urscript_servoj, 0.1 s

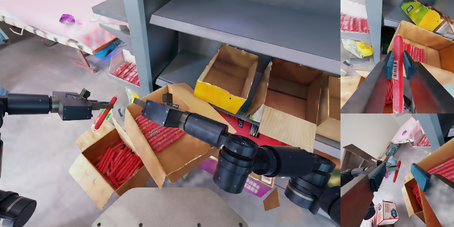R joints 141 -93 11 104 -2 -56 -78, 485 83 676, 60 76 -26, 40 -56 -72, 47. L joints -106 -79 107 -129 -45 86 -6, 539 228 601, 44 -71 -55, -67 -67 33, 16. Torso joints 170. Base. Camera 154 -1 1063, 60 0 -80, 0 -100 0
servoj([2.4601, -1.6239, 0.1902, 1.8212, -0.0412, -0.9805, -1.3572]) # right
rq_move(125) # right
servoj([-1.8472, -1.3855, 1.8659, -2.2517, -0.7839, 1.4998, -0.0989]) # left
rq_move(211) # left
set_torso([0.170])
set_base([0.000, 0.000, 0.0000])

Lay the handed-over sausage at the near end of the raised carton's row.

rq_move(127) # right
servoj([-1.8754, -1.4703, 1.9293, -2.2616, -0.7292, 1.4623, -0.1414]) # left
rq_move(255) # left
set_base([0.000, 0.000, 0.0001])
